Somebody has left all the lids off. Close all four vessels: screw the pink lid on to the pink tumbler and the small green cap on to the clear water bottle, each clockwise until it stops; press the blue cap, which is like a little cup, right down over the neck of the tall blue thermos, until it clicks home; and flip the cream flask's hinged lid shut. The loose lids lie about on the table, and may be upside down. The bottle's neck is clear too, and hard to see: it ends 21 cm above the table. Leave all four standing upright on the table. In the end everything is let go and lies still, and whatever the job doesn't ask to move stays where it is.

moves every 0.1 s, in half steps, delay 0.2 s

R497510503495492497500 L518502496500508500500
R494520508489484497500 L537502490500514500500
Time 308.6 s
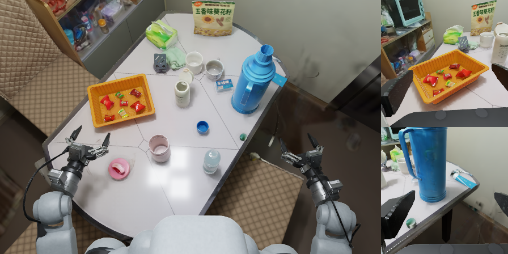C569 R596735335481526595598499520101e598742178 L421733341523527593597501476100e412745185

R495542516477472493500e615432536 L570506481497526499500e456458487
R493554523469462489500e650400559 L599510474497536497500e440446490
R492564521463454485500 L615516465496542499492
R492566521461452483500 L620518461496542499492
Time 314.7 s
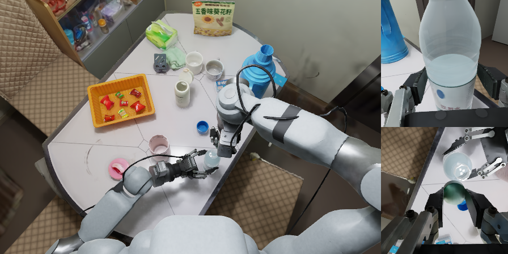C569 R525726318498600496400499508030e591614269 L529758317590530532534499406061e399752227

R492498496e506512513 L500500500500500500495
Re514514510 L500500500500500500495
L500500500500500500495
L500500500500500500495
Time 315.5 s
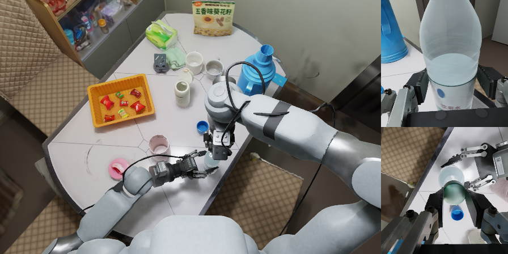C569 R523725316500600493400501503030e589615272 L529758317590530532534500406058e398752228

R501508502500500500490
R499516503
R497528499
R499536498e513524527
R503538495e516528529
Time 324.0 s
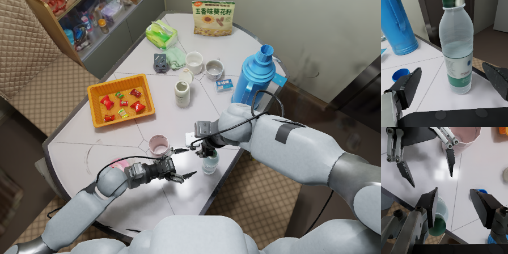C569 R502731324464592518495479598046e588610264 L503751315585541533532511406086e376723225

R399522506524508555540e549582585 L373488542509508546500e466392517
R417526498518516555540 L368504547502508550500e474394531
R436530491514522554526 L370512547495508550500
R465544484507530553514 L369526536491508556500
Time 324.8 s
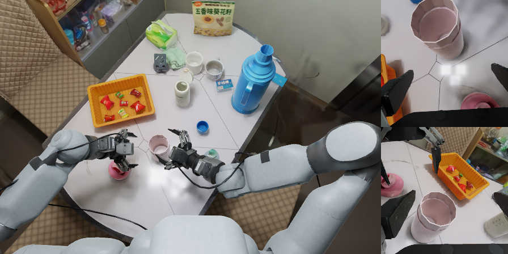C569 R478740328429536560551468580100e595651297 L450759324538591519505518402100e366698239

R524618471473538538500 L428560446476504550500
R519594481479528526500 L451546453482504535500e497446535
R511568482487516517500e513614487 L460534461486504528500e495448525
R505528496494508508500e517562486 L479516480494502515500
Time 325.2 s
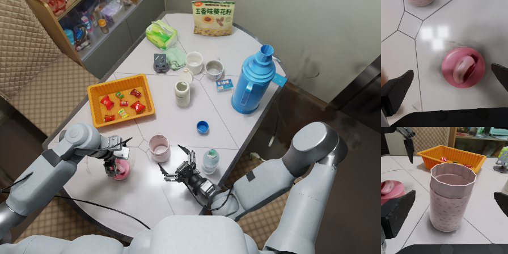C569 R482761322437530571574496567100e594684306 L435770316506600504498504400100e368699247

R507516502496506501500 L497504490
R499498504 L501498497
hold
L503500497
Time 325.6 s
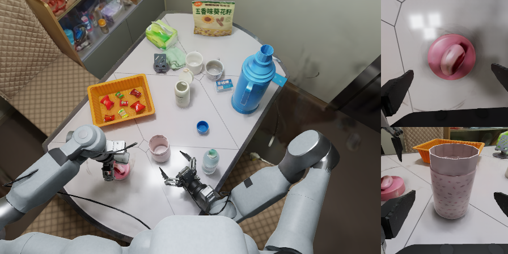C569 R483764321438530573576500564100e595694305 L432772314500600501497501400100e367694249

L503500495
L503500497
hold
hold
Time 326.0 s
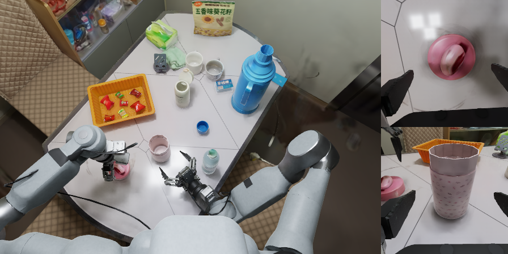C569 R483764321438530573576500564100e595695305 L432772314500600501497501400100e367694249

hold
L502508499
L501518497
L503534495
L503544497e501496502
L503546497e499494504
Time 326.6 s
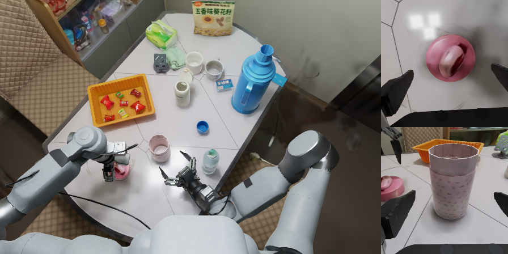C569 R483764322439530573577500564100e595695305 L432775313500600501497501400100e367695249

L497544499
L496532501
L499526498
L498514501500500500492
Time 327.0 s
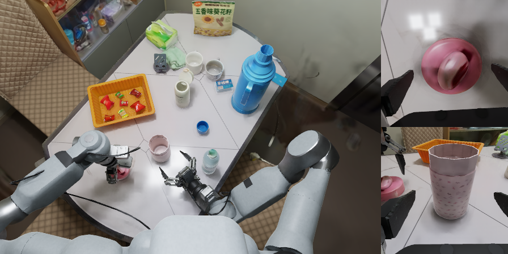C569 R483764322438530573577500564100e595695305 L433783313500600501497501400100e367695250

L498506501500500500492
L499502503500500500484
L499502503500500500484e499490503
L499502503500500500484e499488503
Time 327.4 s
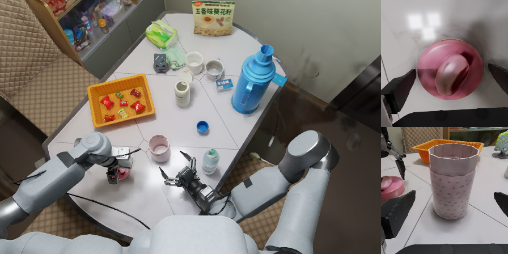C569 R483764322438530573577500564100e595695305 L433785313500600501497501400090e368696250

L496500501500500500484
L496502501500500500492
L498500501500498500492
L498500501500498500492
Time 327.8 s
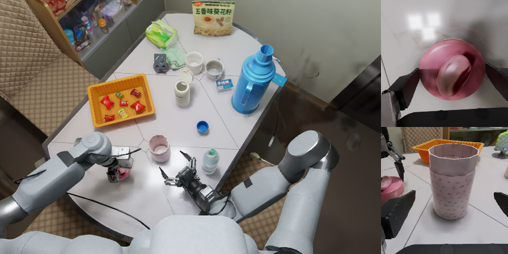C569 R483764322438530573577500564100e595695305 L433785313500600501496501400083e368695250

hold
hold
hold
hold
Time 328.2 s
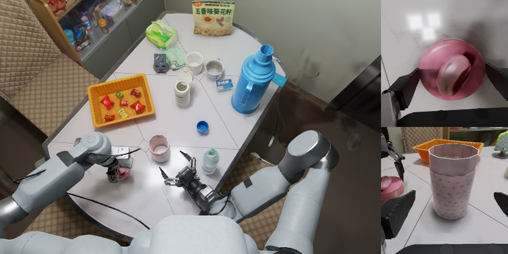C569 R483764322438530573577500564100e595695305 L433785313500600501497501400083e367695250

R492502509 L501486502500500500507
R485506518 L503472501499502498500
R471512535 L517434513497504490500
R463518548 L529404524494506483500
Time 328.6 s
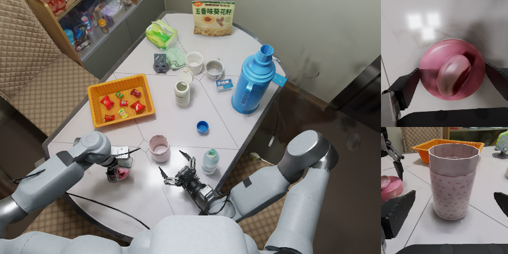C569 R481765323438530573576500564100e593695306 L432783313500600500497500400084e368694251

R460516553501500502495 L543384547496508480500
R462518552501500502495 L555380552493510479500
R471512541500502500495 L569386557498510488500
R480508530502502499495 L572394561502508499500
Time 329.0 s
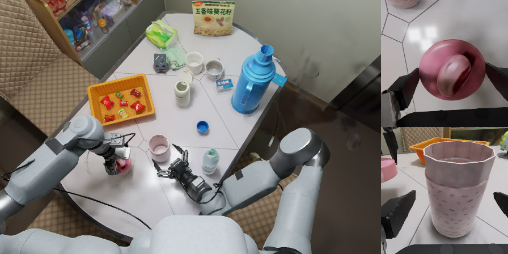C569 R473769332438530572576501565097e589696308 L441763317514599493491494401084e369688258

R489504512500500500495 L584410559508506512500
R499504504500500500495 L586428558514502523500
R503500501500500500495 L572454540513504521500
R503500501500500500495 L533466538513498527500e617280529
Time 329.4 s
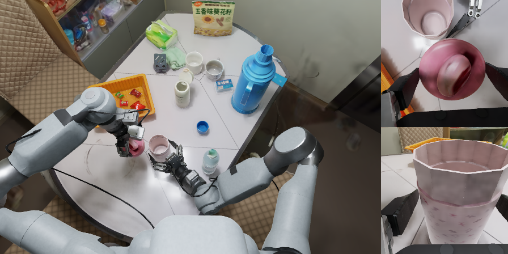C569 R471770335438529573576500565091e586696309 L459746328512599495487497401084e379666273

R503502501500500500495 L502478525511496520500e576370507
R503502501500500500495 L490492509505500509500
R503502501500500500495 L495500497
R502500499500500500495 L503500495
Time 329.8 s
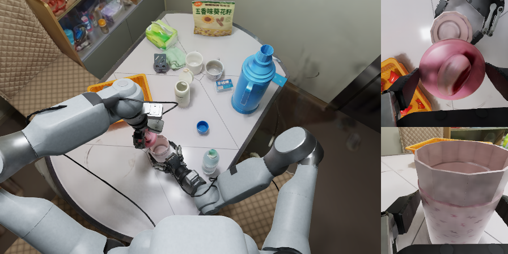C569 R471769335438529573576500565085e586696309 L463742333501600502489502401084e393640280

R502500499500500500495 L503500495
R500500500500500500495 L503500495
R500500500500500500495 L503500495
R500500500500500500495 L503500497
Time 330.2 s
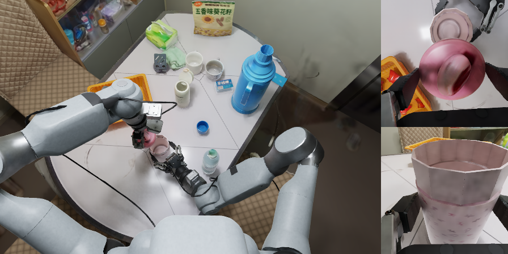C569 R471770336438529573576500565080e586696309 L463742333501600501488502401084e393640279

R500500500500500500495
R500500500500500500507
hold
hold
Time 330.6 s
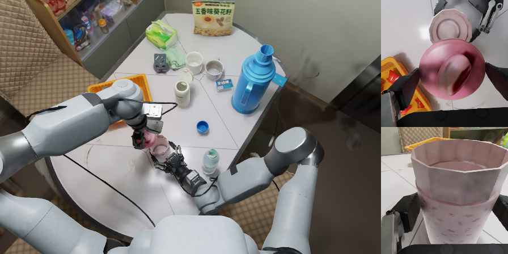C569 R471770336438529573576500565080e586696309 L463742333501600501488502401084e393640279

L510504497500500500490
L520510496
L535522493e542470518
L547530489e559458525
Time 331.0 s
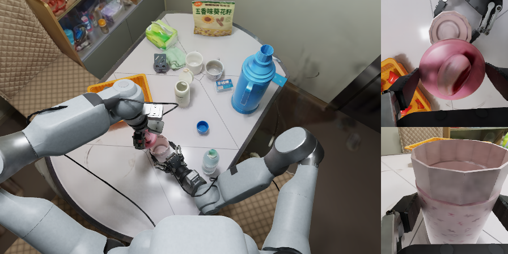C569 R471770336438529573576500565080e586696309 L465743332501600502488502401083e395638281

L537534490
L529536493
L517538494e533488519
L505536496e532484513
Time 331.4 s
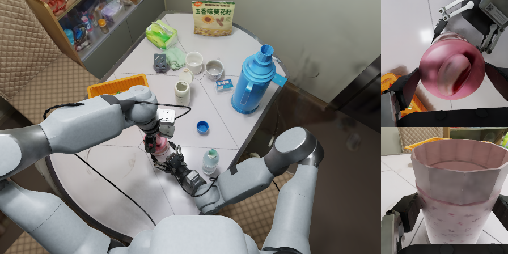C569 R471770336438529573576500565080e586696309 L474749331501600502488502401083e403634285

L494530500
L496526499
L497526499e526486508
L500526500e533478506
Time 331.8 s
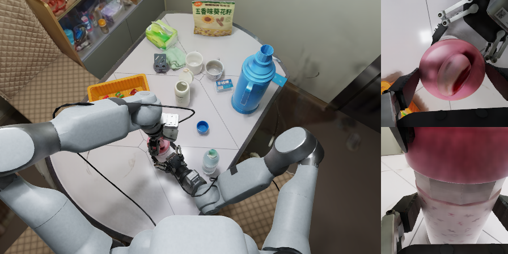C569 R471770336438529573576500564080e586696309 L475754330501600502488502401083e408632287

L497518499499508503490
L497516499498516501490
L497514497498542501490e530480501
R497498497 L496514495498562501490e528482501
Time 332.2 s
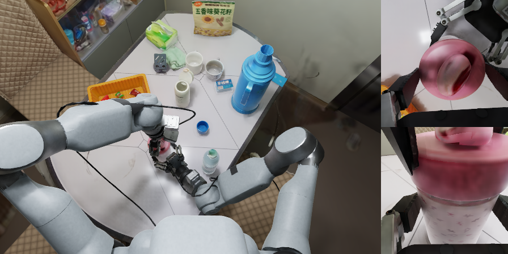C569 R472770336439529573577500564080e586696309 L475757331501600502482502402083e412629288

R494498494 L493514492499576503490
R492496494 L494514489498584501490
R492496494 L494514489496586501490
R494496496 L494514489496584501490e487522513
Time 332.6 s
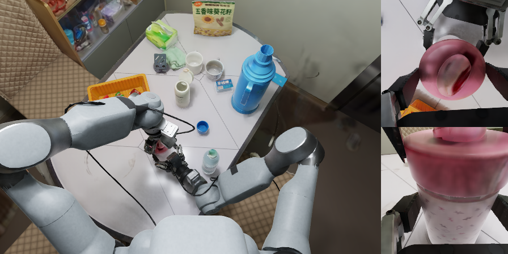C569 R472770336439530574577500564080e586696309 L475757331502600503434503425083e415628288

R494496496 L496514489496584501490e480532515
R497498497 L499512490496584501490
L503504497497582499490
L503504497497578499490e472536511
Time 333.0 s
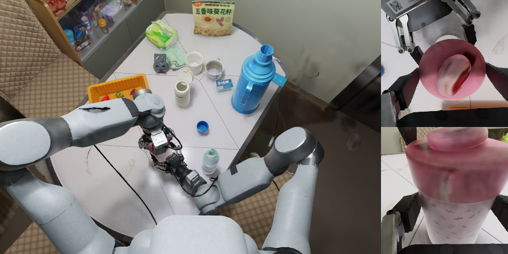C569 R471770335438530573576500565079e586696309 L473758330500600501402500479083e413631290

L503504497499556498490e470538510
L503504497499536498490
L503504497499516498518
L503504497497504499518
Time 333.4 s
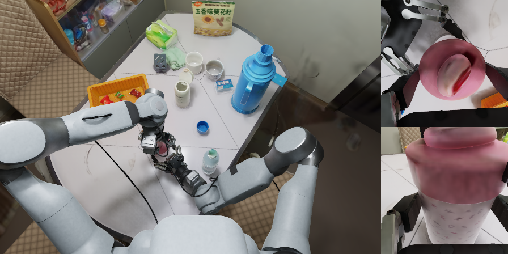C569 R471770335438530573576500565079e586696309 L473758330500600500403500523083e410635291

L501504497497484499514
L501502502499468498505
L496500506503440501500
L496498508503416501500
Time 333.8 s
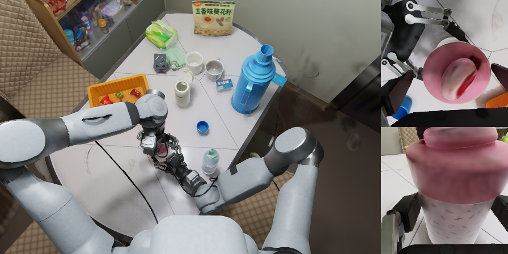C569 R471770335438529573576500565079e586696309 L474759329502600499401502514100e409636291

L493498504501404502500e482512497
L492500502501400502500e470526499
L501502497499400498500
L501502497499402498500
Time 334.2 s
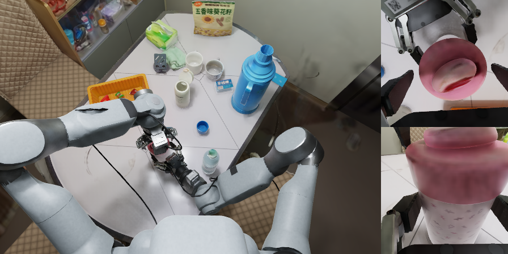C569 R471770335438529573576500565079e586696309 L474759330501600501415501448100e409635290

L500500500500404500500
L500502500500408500500e477524499
L500502500500434500500e483518499
L499502498499456498500
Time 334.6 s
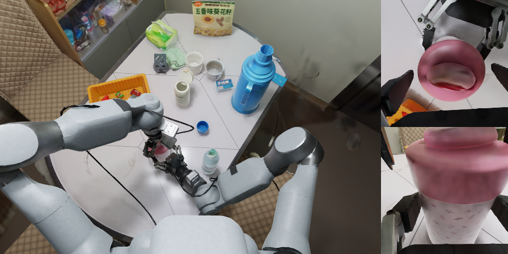C569 R471770335438529573576500565079e586696309 L475759330500600501469501405100e406638290

L501500502500478500500
L495500504e511484496
L497500503
L496500506
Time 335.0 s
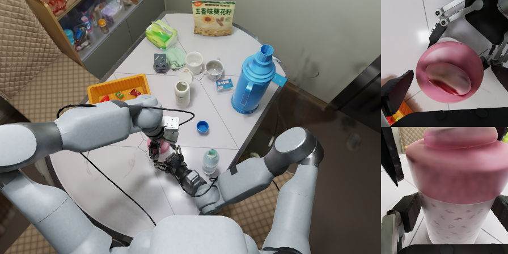C569 R471770335438529573576500565079e586696309 L475759329500600500488500401100e405638290

L497500505
L497500505
L499500504
hold
hold
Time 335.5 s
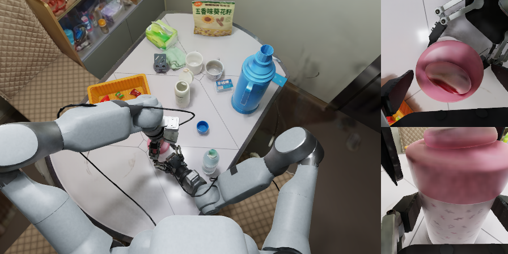C569 R471770335438529573576500565079e586696309 L475759330500600501488501401100e406637290

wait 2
L498500501500500500493
L499500503500500500493
L499500503500500500491e521472493
L499500503500500500495e531462492
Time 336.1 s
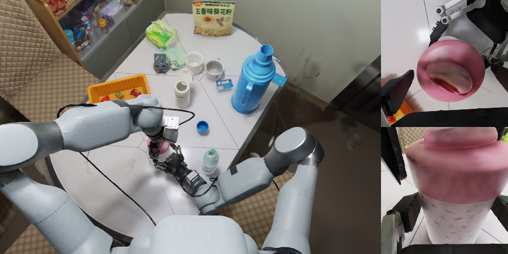C569 R471770335438529573576500565079e586696309 L475759330500600501488501401095e407636290

L493500504503500501486
L495500504500500500486
L499500498500514500486e532468494
L498500501500526500486e542460493
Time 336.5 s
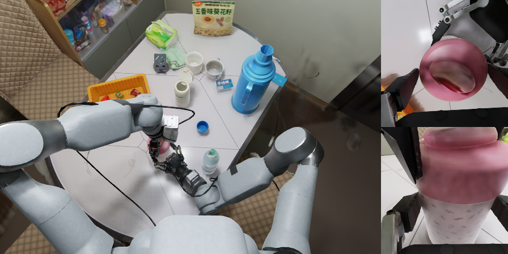C569 R471770336438529573576500564079e586696309 L475759331500600501488501401083e411631289

L496500499501548502493
L497500499500568500493
L497500499498578501493
L497500499498580501490
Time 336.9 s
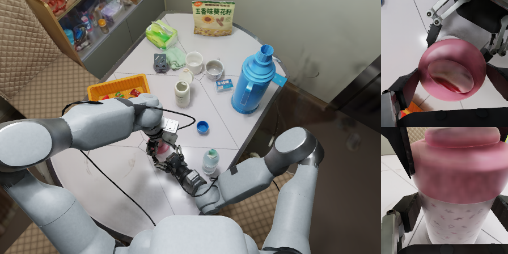C569 R471770336439529573577500564079e586696309 L474759331501600501455502411083e415628288

L497500499500580500490e487516506
L500500500500582500490e478524509
L502502499500582500490
L502500499500582500490
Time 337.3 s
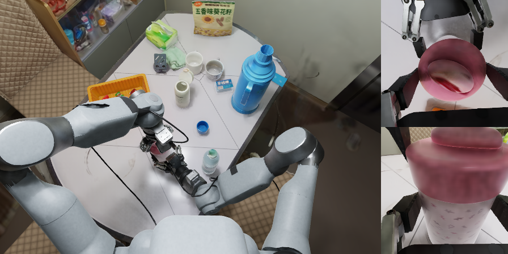C569 R471770336438529573576500564079e586696309 L473759330501600501412501452083e415628289

L501500497500578500490
L503500497497574499490e470538510
L503500497497556499490e468540511
L506502498499536498490
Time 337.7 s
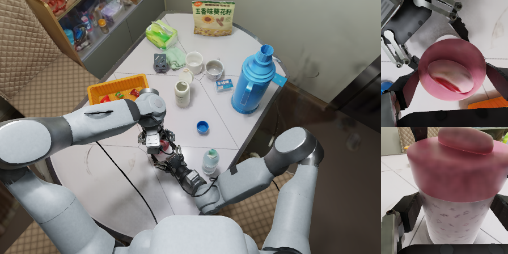C569 R471770336438529573576500565080e586696309 L473759331500600500400500509083e413632291

L503500497499518498490
L504500494
R500500500500500500521 L504500494
R500500500500500500521 L505500496
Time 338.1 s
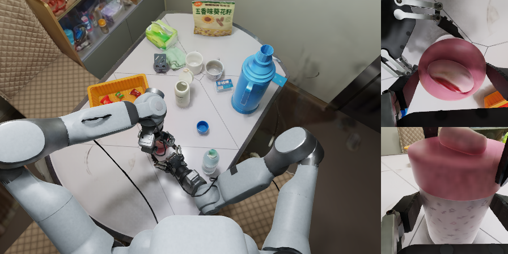C569 R471770336438529573576500564080e586696309 L472759331501600500403501524083e409636292

R500500500500500500517 L503500497498500501518
R500500500500500500505 L503500497500500500518
L500500500500500500514
L499502498500500500505
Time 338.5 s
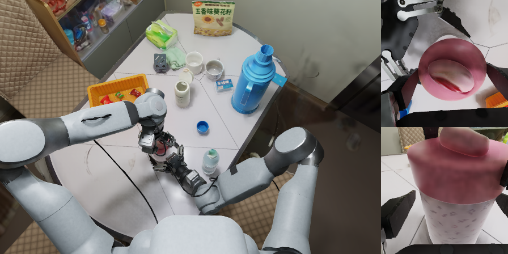C569 R471770336438529573576500565100e586696309 L473759331501600500403501524095e409636292

hold
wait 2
R508496491 L500488500500494500500
R517492480 L500476500500488500500
R532484456499496498500 L509462522501488497500
